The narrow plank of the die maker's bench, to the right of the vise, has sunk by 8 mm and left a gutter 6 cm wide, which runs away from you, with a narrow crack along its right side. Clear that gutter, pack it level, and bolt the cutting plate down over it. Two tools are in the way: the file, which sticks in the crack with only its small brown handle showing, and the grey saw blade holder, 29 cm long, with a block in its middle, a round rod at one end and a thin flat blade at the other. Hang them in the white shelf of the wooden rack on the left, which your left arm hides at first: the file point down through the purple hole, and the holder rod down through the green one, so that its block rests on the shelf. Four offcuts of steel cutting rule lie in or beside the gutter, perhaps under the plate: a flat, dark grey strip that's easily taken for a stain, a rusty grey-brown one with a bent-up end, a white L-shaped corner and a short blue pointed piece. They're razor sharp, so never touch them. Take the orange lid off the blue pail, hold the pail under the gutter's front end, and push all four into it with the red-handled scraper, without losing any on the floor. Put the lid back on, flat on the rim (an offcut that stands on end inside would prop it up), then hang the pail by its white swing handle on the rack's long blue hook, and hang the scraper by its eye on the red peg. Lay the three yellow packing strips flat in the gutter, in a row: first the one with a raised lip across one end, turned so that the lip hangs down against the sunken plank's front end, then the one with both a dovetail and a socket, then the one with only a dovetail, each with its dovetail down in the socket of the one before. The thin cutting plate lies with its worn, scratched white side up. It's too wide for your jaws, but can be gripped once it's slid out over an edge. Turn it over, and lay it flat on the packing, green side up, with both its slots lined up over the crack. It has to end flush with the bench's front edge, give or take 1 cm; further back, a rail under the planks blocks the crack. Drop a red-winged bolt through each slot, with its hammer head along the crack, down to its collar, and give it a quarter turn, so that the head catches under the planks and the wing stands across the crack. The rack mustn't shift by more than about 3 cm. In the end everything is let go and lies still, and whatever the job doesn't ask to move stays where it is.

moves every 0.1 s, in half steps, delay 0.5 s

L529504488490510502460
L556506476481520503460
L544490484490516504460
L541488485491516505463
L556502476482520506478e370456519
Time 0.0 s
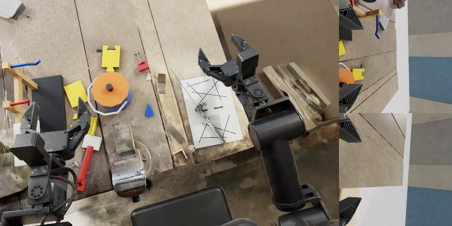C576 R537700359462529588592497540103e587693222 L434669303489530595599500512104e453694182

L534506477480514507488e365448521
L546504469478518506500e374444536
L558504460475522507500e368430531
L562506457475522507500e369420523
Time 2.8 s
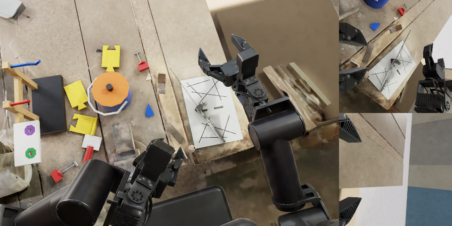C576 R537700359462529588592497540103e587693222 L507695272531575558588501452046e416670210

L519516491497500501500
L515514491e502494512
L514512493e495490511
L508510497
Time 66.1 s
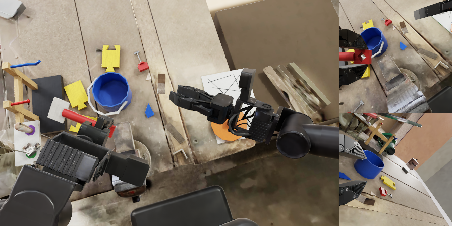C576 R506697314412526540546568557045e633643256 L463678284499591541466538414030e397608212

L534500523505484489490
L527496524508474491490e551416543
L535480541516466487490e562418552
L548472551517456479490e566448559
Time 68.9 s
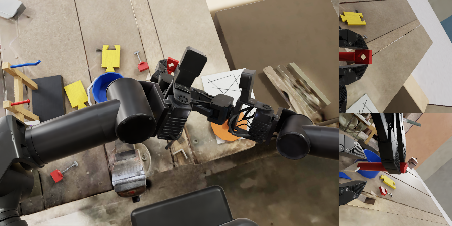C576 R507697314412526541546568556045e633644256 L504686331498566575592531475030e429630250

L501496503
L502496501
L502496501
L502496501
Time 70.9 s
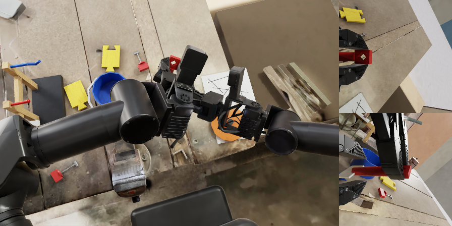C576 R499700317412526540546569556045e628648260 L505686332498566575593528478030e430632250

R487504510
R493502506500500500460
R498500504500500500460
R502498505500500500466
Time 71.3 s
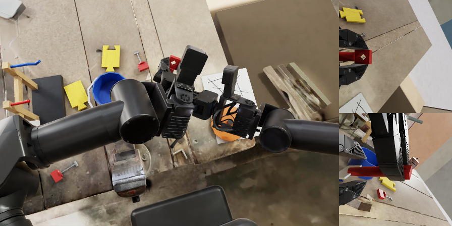C576 R496701318412526540546569556045e625650261 L505686332498566575593528478030e430632250

R499496502502500501481
R499496502502500501481
R499496502500500500481
hold
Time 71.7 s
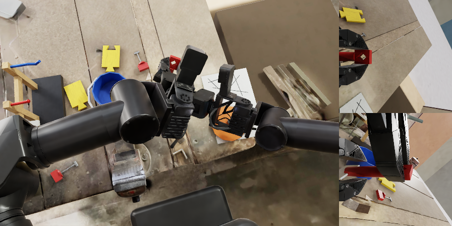C576 R495702319412526541547569556021e624651262 L505686332498566575593529478030e430632250

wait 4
L502502501500500500521
L502502501500500500521
L500502500500500500518
L496502500500500500508
L496502500
L494500500
L496500500
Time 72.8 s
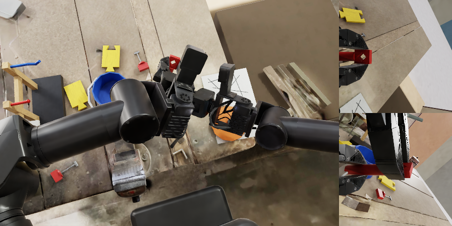C576 R494701319412526540546569556021e624651262 L506686332498566575593528478042e431631250

L495500502
L493500501
L493500501
L495500502
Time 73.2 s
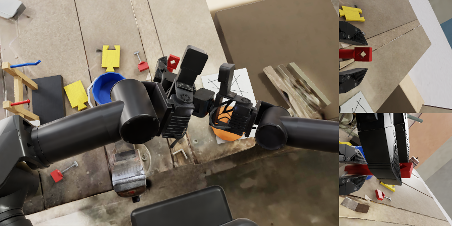C576 R494701319412526540546569556021e624651262 L506686332499566575593528477049e430631250

L495500502
L495500502
L495500502
L495500502
L496500500
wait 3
R504500502510488498490 L497482477
R509500504519476495490 L495464455498498499500
R512500512515486495490 L501468468
R512498514515486495490 L497482486498500499481
R509500504522476494490 L490492487494500500481
R513498514525474493490 L487494490494498500485e490472498
R513498514525474493490 L486498496494498500494e492470499
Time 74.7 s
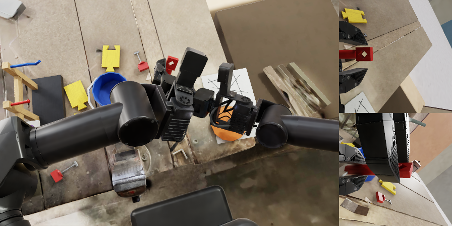C576 R494701318410525535542566562021e624650263 L505684328498566575593528478049e429631249

R511498515525474493490 L469514496481498499500
R510498513525474493490 L453526493468494498500
R510496513525474493490 L442524499467490497500
R510498513525474493490 L446522499468492498500
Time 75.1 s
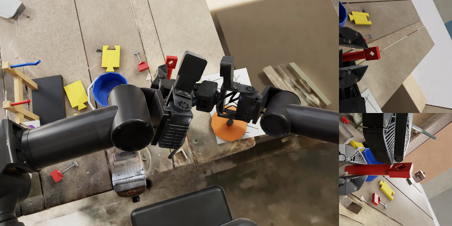C576 R496701319406524524534554577021e623648264 L504682324498569572594526477034e427629248

R508498512525474493490 L444522498468492498500
R508496512525474493490 L444526498467492497500
R508494512524474495490 L444528498467492497500
R510494513524474495490 L447528497467492497500
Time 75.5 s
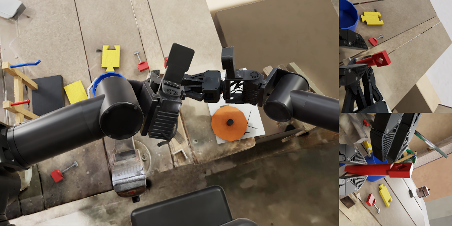C576 R499701321404525509519538591021e621646267 L498686321498581559595520475031e425624248

R504498510513486495490 L451524497468492498500
R499496508 L460520498474494500500
R497498501e499510497 L468518499480494500500
Re499510497 L482510501489496500500
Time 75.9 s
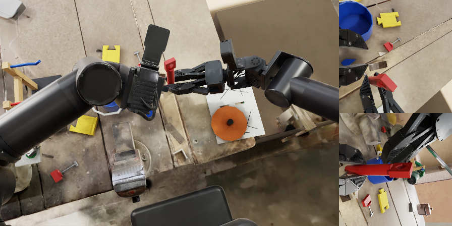C576 R501701322405530494500520598021e618645271 L487692319498593537596511476031e426620248

L485508500492498499500
L486508496490498498500
L484510497489498500500
L487508499489498500500
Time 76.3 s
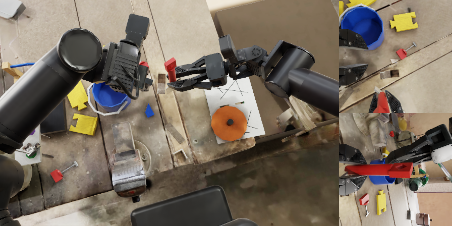C576 R503701323407534488492512599021e615645273 L477697318499599514598504479031e431619251

L489508500491498501500
L489508500491498501500
L490508498492498499500
L494506500
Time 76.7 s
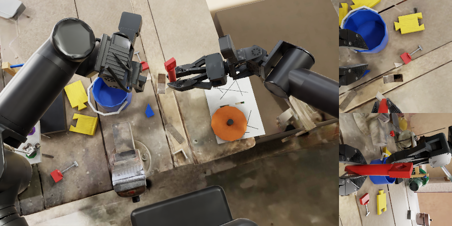C576 R503701323406534488492512599021e615645272 L474699317500600507598502480031e435619253

L496504500
Le507492503
hold
hold
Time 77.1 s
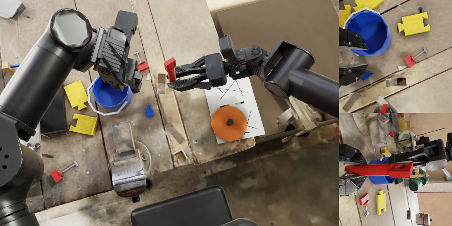C576 R502701323406533488492512599021e615645272 L472700317501600501598500481031e439619255

hold
hold
hold
hold
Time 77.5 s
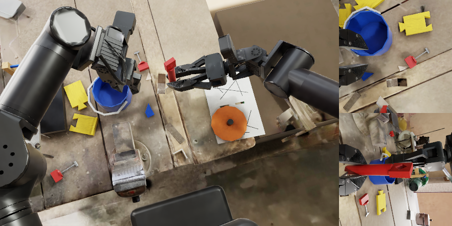C576 R502701323406533488492512599021e615645272 L471701317501600500598499481031e440619255

L500516500500496500500
L499528502500494500500
L495534496497494501500
L497522497
L498518499
L500518500
L501518498
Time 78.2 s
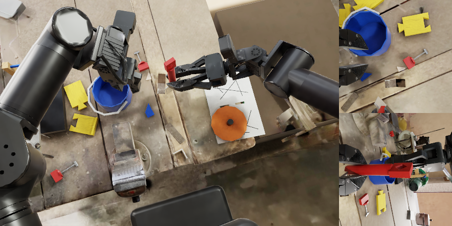C576 R502701323406533488492512599021e615645272 L472703317500600501599500483031e441619256

L503514499
L503514499
L503516499
L503512499
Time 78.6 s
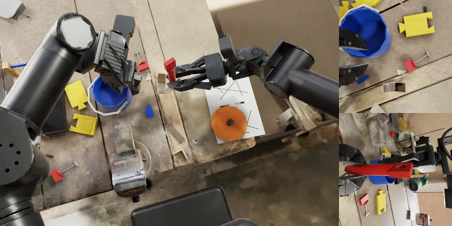C576 R502701323406533488492512599021e615645272 L471707317499600500599501485031e441621256

L504504500501498498470
L502500501501498498470e500492500
L501500498498500499479e502490501
L496498500
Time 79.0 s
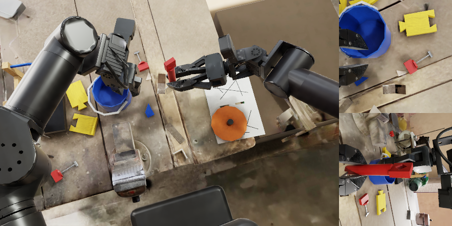C576 R502701323406533488492512599021e615645272 L471710317499600500599501485031e441623256

hold
hold
hold
hold
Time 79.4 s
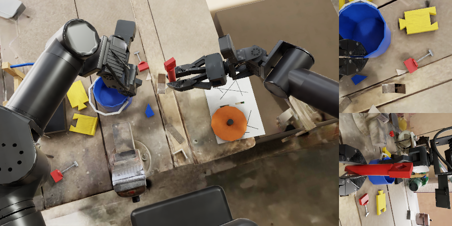C576 R502701323406533488492512599021e615645272 L471711317501600500599500485003e441623256

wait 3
L504476495500504500498
L507452490501508498498
L511436483501518498498
L514434478501528498498
L517446481501524498498
L517446479501524498498
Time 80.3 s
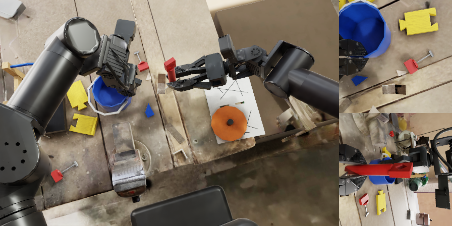C576 R502701323406533488492512599021e615645272 L471710317500600499599500485003e441621256

L520442469499528497498
L518448477501524498498e496456494
R478504486500488500490 L519450475501524498498e497454492
R457506473500476500490 L518446468502528501498
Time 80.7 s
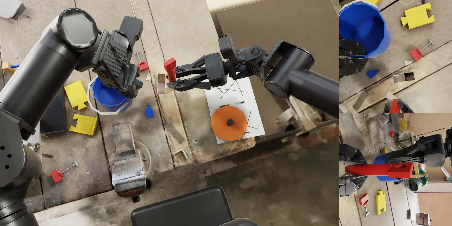C576 R502701323406533488492512599021e615645272 L475698312501600499595498469003e439615255

R456504477502476501490 L521454472501524498498
R458504480502478501490 L522456468501524498498
R454508474500474500490 L523452462502528501498
R458506476500478500490 L520458467502524501498
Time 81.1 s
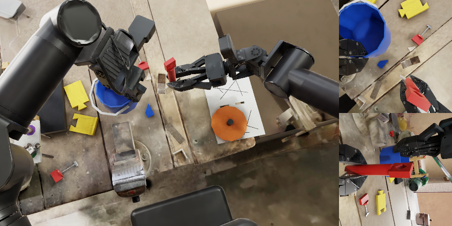C576 R501701322407533485489513599021e613646273 L478688305502600497588496452003e439608254

R457506478502478501490 L519462465500524500498
R456508475500474500490 L526466454500530500498
R457506478500478500490 L525470463502526501498
R454506474503478499490 L534476460502524496498
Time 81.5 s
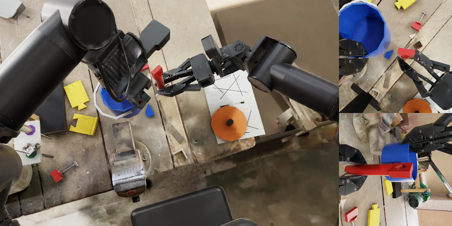C576 R493702317410533470473512595021e604649277 L483680299504600496579494438003e439600252

R452508469501474498490 L537480453502528496498
R455506472500476500490 L534484460502524496498
R478504491502490501490 L531494457501526498498
R498502506 L535502448501530498498e502480490
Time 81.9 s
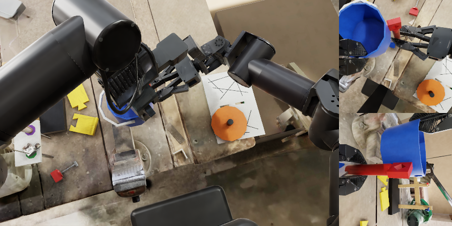C576 R483703311417532454456513589021e587652281 L488673288503600493564493423003e439591249

R504502506 L534504451499524497498e505476489
R505500504 L525510456500524500498
R504500502 L529520452501530498498
L534520451499526497498e507490499
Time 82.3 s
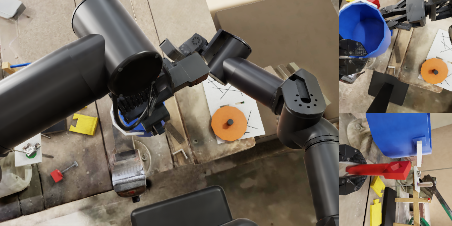C576 R476704305425532442443512581021e574653281 L494670281503600493551493414003e439588247

R503502503 L533526453499526497498e512484497
R505502504 L524532454502528501498
R505502504 L523530456498524499498
R503502503 L525532456496520498498
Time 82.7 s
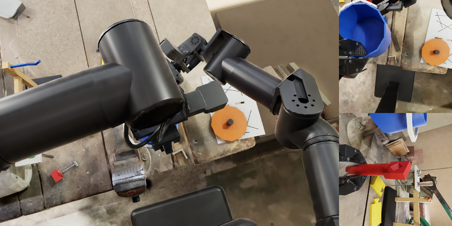C576 R475704306425532443443512581021e573653281 L501673270503600492531492405003e440585247

L530536450497518497498e522486500
L530540439496516498498e528482501
L508524466501510503498
L512524466
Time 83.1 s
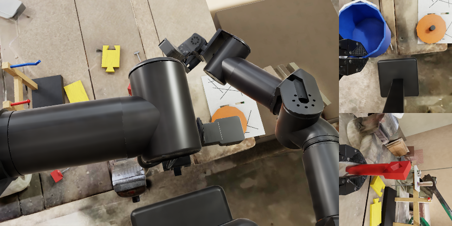C576 R475705306425532443443512582021e573653281 L506678261502600491516491402003e442585247

L520532452498502499498
L520538437
L512526462
L510528461
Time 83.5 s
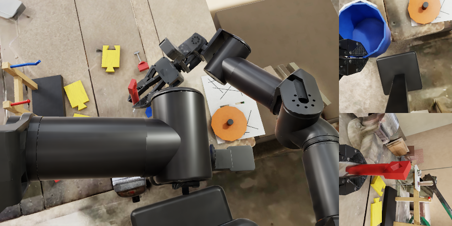C576 R476705306424532443444512582021e573653281 L512685251502599489504489401003e447584248

L518536453498500499498e516528518
L518542438e520540524
L514530456
L508538466494504498498
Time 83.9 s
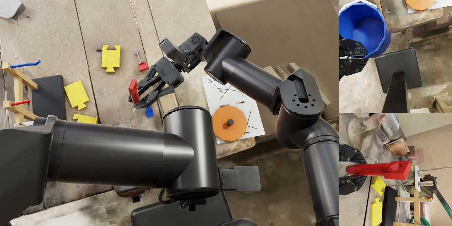C576 R476705306425533443444512582021e573653281 L516691242503599488503488401003e451585250

L508556471
L506568459494504500498
L504544471494504500498e501570522
L505546478494502500498e496578520
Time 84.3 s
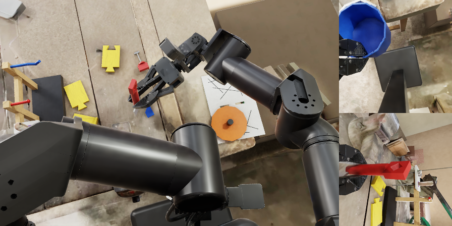C576 R476705306425533443444512582021e573653281 L519696234503599488504488401003e454589253

L508560486497502497498
L504572480494504498498
L501574481496504498498e494598508
L503574484496504498498
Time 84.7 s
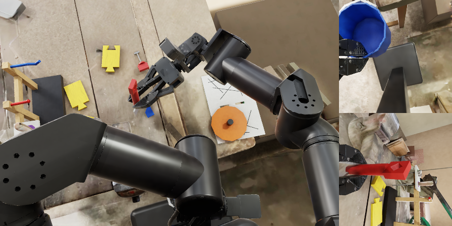C576 R476705306425533443444512582021e573653281 L520707229503599486501486401003e457598256

L501560483
L498560490498502499498e492584492
L500568496500504500498e490598487
L506552485
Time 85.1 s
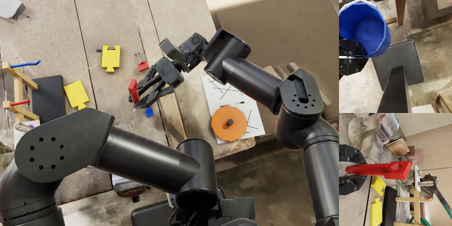C576 R476705306425533443444512582021e573653281 L520721228504599486498486401003e456615259

L502532494499504497498
L495524513504506500498
L489516526508508501498e492526492
L489508530508510501498e492522494
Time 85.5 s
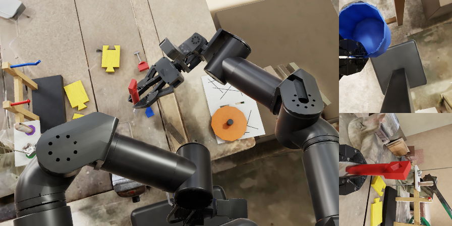C576 R476705306425533443444512582021e573653281 L519734228503599487495487401003e456629259

L496502524504506500498
L501500513
L498500514504502500498
L497500518504504500498
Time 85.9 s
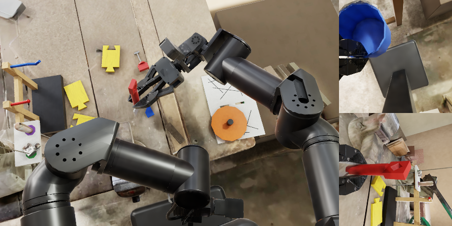C576 R476705306425533443444512582021e573653281 L518739231502599490490490401003e455636257

L496500516504504500498
L496500514504504500498
L496500516
L494500515504504502498
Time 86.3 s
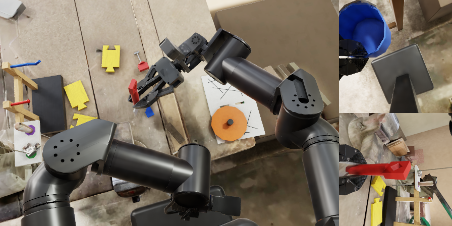C576 R476705306425533443444512582021e573653281 L517740235501600492487493401003e454638257

L495500513504504500498
L498500506
hold
hold
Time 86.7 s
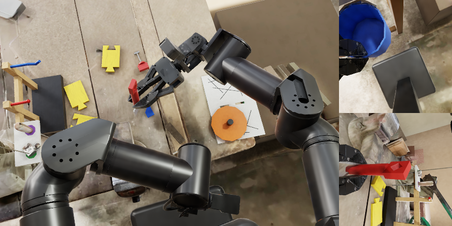C576 R476705306425533443444512582021e573653281 L516740238501600495485495401003e454637257

hold
hold
hold
hold
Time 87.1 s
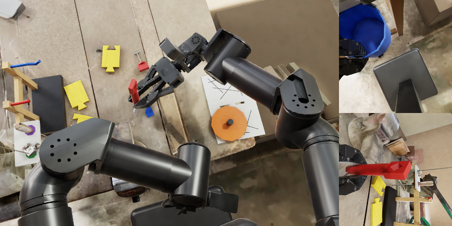C576 R476705306425533443444512582021e575653281 L515740240501600497483497402003e453636257

R499506502506508492490
R498512504514518482490
R504506500510512487490
R506506496506506492490
R503516499508510491490
R504510500506506492490
R504508500
R502512501
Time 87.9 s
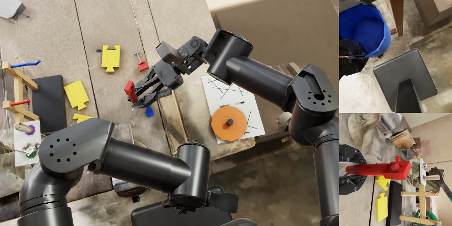C576 R475706307423541451451511586021e581650283 L515740240501600497483497402003e453636257

R501516498501502498490
R502518496
R502516496
R503518499
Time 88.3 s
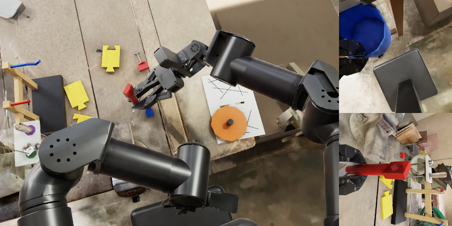C576 R475708307423547456456510589021e586647283 L515740240501600497483497402003e453636257

R500512496
R500500500
R500500500500500500490
hold
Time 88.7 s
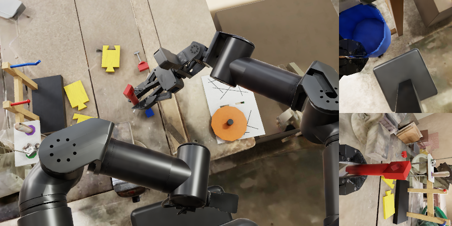C576 R475710307423548457456510589021e585648283 L515740240501600497483497402003e453636257

hold
R513502495
R524506490
R531510494
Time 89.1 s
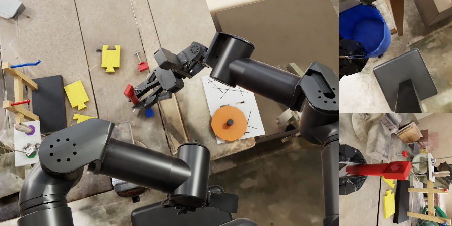C576 R475711308423548457456509589021e585648283 L515740240501600497483497402003e453636257

R532512492
R533514490
R533514488
R535514489
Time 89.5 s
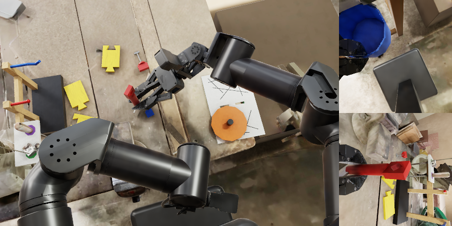C576 R476710307423547457456509589021e586648283 L515740240501600497483497402003e453636257

R535514489
R535514489
R538516488
R525516491
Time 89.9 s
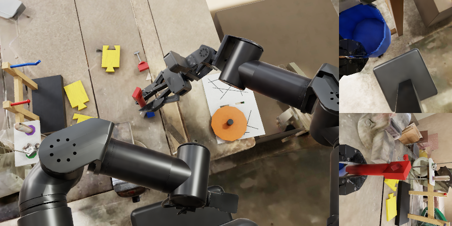C576 R482711305422546457456508589021e592648282 L515740240501600497483497402003e453636257

R523516492
R525516491
R528514490
R520512493
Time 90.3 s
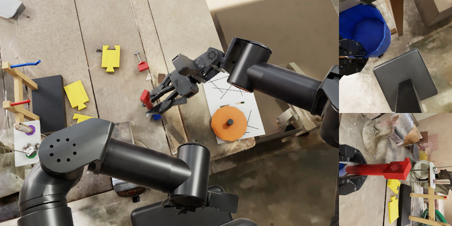C576 R487711303422546457456508589021e597647281 L515740240501600497483497402003e453636257

R518512493497502497490
R520514493
R523514492
R523512492
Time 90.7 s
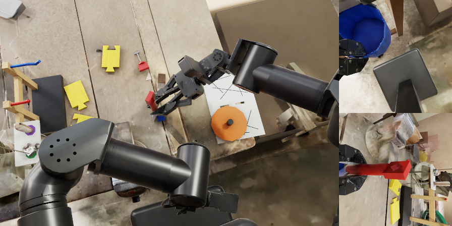C576 R490711302422546457456508589021e600647280 L515740240501600497483497402003e453636257

R518512494
R510514496
R508514497
R508512497
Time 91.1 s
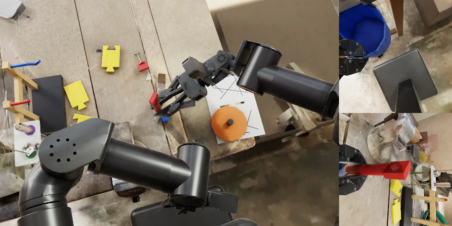C576 R493711302422546458456508589021e602646279 L515740240501600497483497402003e453636257

R500500500500500500490
hold
hold
hold
